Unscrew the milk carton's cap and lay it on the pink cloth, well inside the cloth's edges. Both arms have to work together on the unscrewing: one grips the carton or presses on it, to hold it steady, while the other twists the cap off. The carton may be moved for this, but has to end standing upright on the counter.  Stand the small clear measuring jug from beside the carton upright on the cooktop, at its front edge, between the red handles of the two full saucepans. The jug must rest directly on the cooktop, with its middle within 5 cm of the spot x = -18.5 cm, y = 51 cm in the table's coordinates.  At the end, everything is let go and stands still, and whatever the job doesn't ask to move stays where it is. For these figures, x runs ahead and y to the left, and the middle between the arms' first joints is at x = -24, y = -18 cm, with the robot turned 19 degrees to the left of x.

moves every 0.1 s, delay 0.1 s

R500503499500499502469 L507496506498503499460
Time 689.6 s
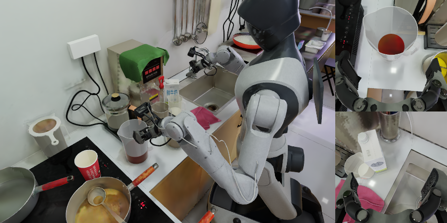C539 R528670559421557524527497596121e640682559 L472672424436557551560496580121e565678360

R500506498500498504469 L514491512497507498460
R500515495500495508479e533504489 L528480525494514496460e476470478
R500520493500493511500e544506482 L538474534492519494460e464457474
R504528493500493511500 L542475540489522496462
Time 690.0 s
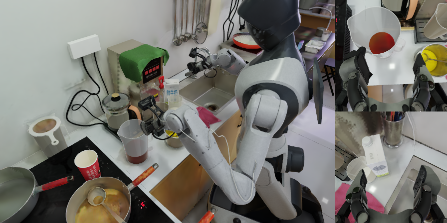C539 R526671557413545519521498598091e648684555 L483665433450565558573496568065e557670357

R504530492500493512500 L543478545489523497476
R502532492499493512500 L542485552489525498491e453456506
R501532493499493512500 L540492555489525500500e452453513
R498531494499493512500 L538498555488524500500
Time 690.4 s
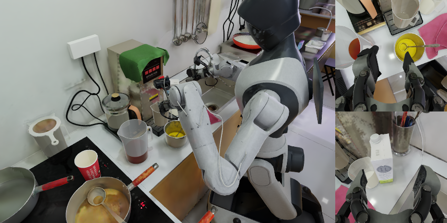C539 R525679554404526509509500600091e662686546 L500660453473575560592501540041e539654359

R497530494499493512500 L539498557488525500500
R496529493500493512500 L539497559489525500500e457460547
R496528493500494512500 L539498558489525501500
R497523495499495508500 L539499558490525501500
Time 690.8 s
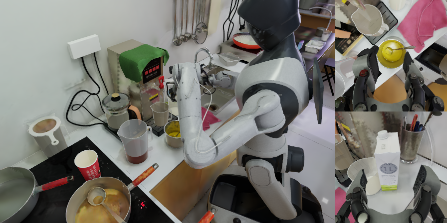C539 R524687551400508500500500600091e666686542 L514660473492583555599503510041e524641373

R497517497499497505500 L540499558489525500500
R497505500500499503500 L537499555489524500500e486459568
R498501500 L535499552490522501500
R499498500 L524500539493516501500
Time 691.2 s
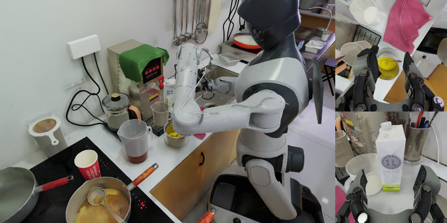C539 R523693550400502496496501600091e665687540 L531659498511591540596501471041e516626400

R499498500 L518500527495511500500e504477535
R499498500 L507500512497504500500e502484515
R499498500 L501500504
hold
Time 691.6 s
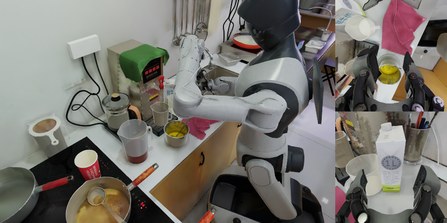C539 R523693550400502496496501600091e664688540 L535659505515593535592500462041e516620411

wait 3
R494500499
R488500499
R477500499
R468499499
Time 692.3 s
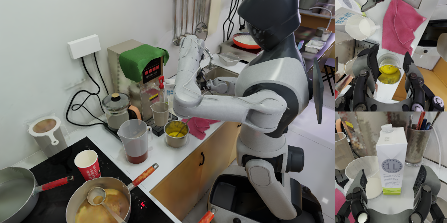C539 R519693549400502496496501600091e661689540 L535659505515593534593499462041e516620411

R467498499
R470497499
R479498500
R487499500
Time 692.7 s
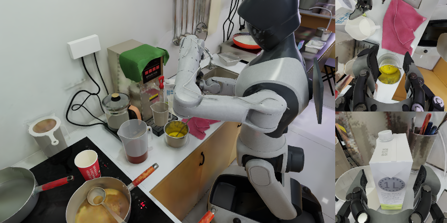C539 R507692549400501495495501600091e650692541 L535659505515593534593500462041e516620412

R494501501500500500460
R498501501500500500460
R500501500500500500460
R500500500500500500460
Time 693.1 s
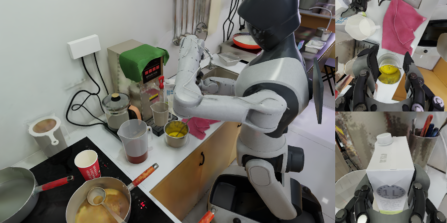C539 R506692549400501496496501600058e648693541 L535659505515593534593500462041e516620412

R500500500500500500460
R500500500500500500460
R500500500500500500460
R500500500500500500460
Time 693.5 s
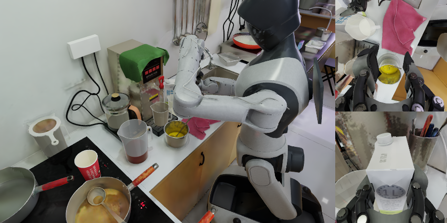C539 R506692549400501496496501600054e648693541 L535659505515593534593500462041e516620412

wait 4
R501498500 L501500504500501501500
R502496501 L502501507499502502500
R508492504500498500490 L504502514498505503500e505481515
R514488507 L505503520498506504500e507476521
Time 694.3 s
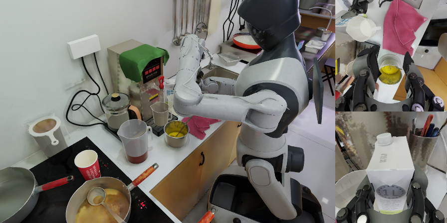C539 R506692549400502495495501600054e649692541 L535660507514593533592501460041e517618415

R524485513501496501490 L505504524497506506500
R531483515501494502490 L507505526497506506500
R539486516501493502490 L507505527497507506500
R544489514501492501490 L507504527496507506500e519478532
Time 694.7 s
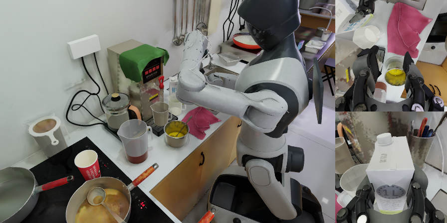C539 R515688553401502487487502599054e656688545 L538661517509595529588506452041e521612426

R547493504501492501490 L507504527496506506500e522475532
R548495496501492501490 L504503527497506507500
R546497483500490501490 L505506525497506506500
R544498477500491500490 L506507524497506505500
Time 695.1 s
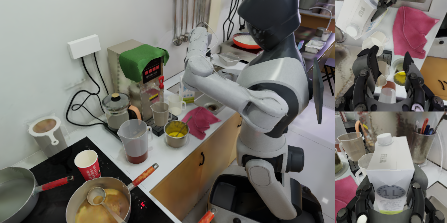C539 R533687553403502475475501597054e671679548 L540663528504597524582510444041e529605438

R536497477500492500490 L505511518498504504500e520489521
R530496479500493501490 L503514514499503502500e517488515
R518495488500496501490 L497512506499501502500
R509495493 L498510503
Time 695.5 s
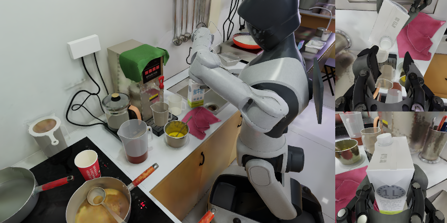C539 R546687545406503465465501594054e680673546 L542667535501598521578512439041e536603446

R503495498 L500505501
R502495498 L501503500e503496501
R501495499 Le503495500
R501494499
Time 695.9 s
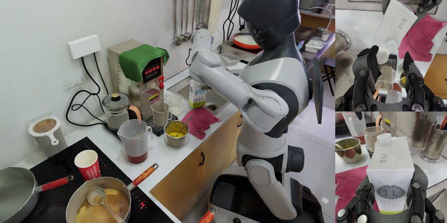C539 R547688544407503465465501594054e682672545 L541669535500598521579513439041e537603447

R500493499
R500494499
R500496500
R501497500
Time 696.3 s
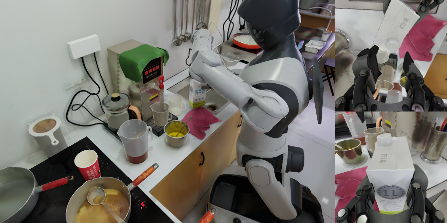C539 R547687544407502464464501593054e682672545 L541669535500598521578513439041e537602447

R501498500
hold
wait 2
L500505501
L500510501
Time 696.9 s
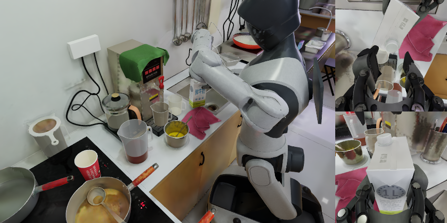C539 R548686544407502464465501593054e682671545 L542669536501598521578513439041e537603447

L499516501
L498518501
L499515501e503501503
L499510501e503498503
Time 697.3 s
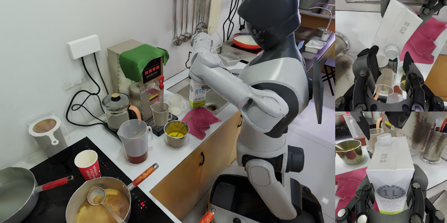C539 R548686544407502464464501593054e682671545 L542676536502598521578512439041e537604448

L497504500500500501460
L497501500500500501460
L498499500500500501472
L499499500500500501477
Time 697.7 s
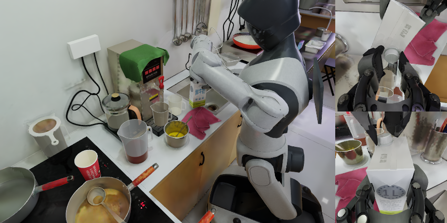C539 R548686543407501464464501593054e682671545 L541677536501598521578513439024e537604448

L499500500500500500477
L499500500500500500477
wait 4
L499500500500486498490
L499500500500472495490
L500499499500458493490
L500499499500450491490
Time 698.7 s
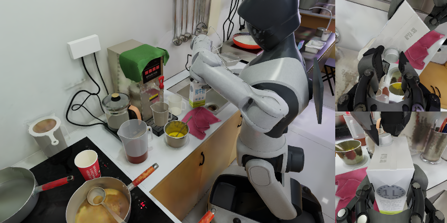C539 R548686544406501465465501594054e682671545 L542677536499598522596507472024e537604448

L500499499500448490490
L500499499500447490490
L500498499501447490490
L500498499501448490490
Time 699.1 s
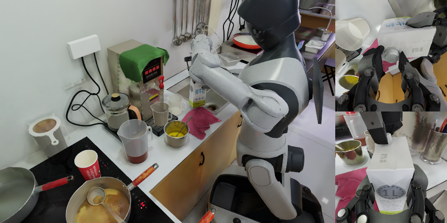C539 R548686544407501464464501593054e682671545 L542677536496598520592495540024e537605448

L500497499501450491490
L501497499500451491490
L500494498500459493490
L499492498499456493490e548436509
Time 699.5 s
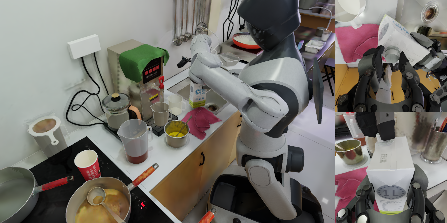C539 R548686544407502465465501593054e682671545 L543676536496598519551485585024e537603447

L498486496499458494490e552441509
L498482496500460494490e550448507
L498479496500469496490e542458504
L487479494499478501490e532468500
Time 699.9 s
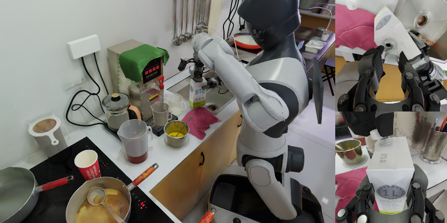C539 R548686544406502465465501594054e682671545 L547673536500598517521483596024e547590449

L486483496500489503490e518482499
L494494498500498503490
hold
hold
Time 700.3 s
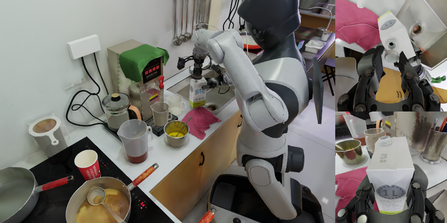C539 R548686544406502465465501594054e682672545 L544669535495598517508483598024e554583449

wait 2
R494500504 L501501497499504500490
R488500508 L502501493498508501490
R475499518501501500490 L504502487497516501490
R465498525501502501490 L505503482496522502490
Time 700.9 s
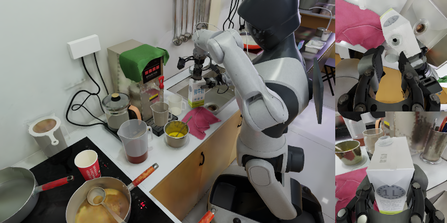C539 R545687545407502465465502593054e679673547 L544669533495599515518486597024e554582449

R458497529501503501490 L505503479495525503490e505491495
R455497529 L505503477494527503490e505491495
R453496529501502501490 L503504476493527504490
R453495529502502501490 L504505477494527503490
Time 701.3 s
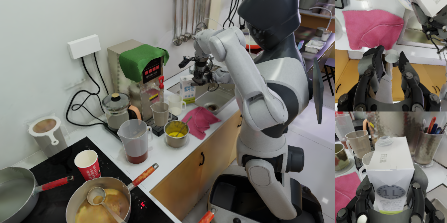C539 R527688557405502468468502595054e663679555 L546671523496600509557495582024e554579446

R453495528501503501490 L504516479495527503490e488502493
R452496527500503501490 L503526480496527502490e480510494
R453499525 L509543483497527498490
R454501524501502502490 L507553484497526498490
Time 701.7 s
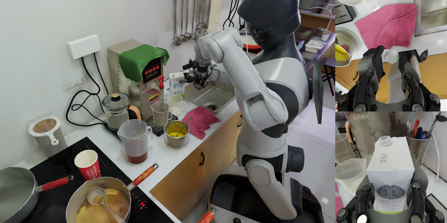C539 R509689566404503471471502596054e645682558 L547681516495600506585501553024e549582445

R463502520 L504560484497525499490e475533506
R472501514 L504561485498525499490e473539505
R484501508 L509560487498523497490
R492501504e493495505 L506559487498522498490
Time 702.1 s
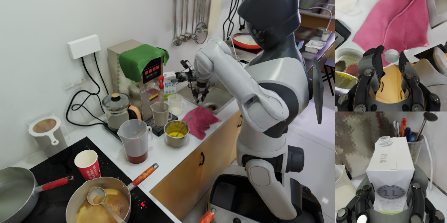C539 R499691572404502472472501596054e633683558 L547701512497600505597502523024e543592447

R497501502e499495506 L503554490498516499490e484541506
R499502503 L501548493499509500490e482545502
R499502504 L505537497500503498490
R499503503 L504528499
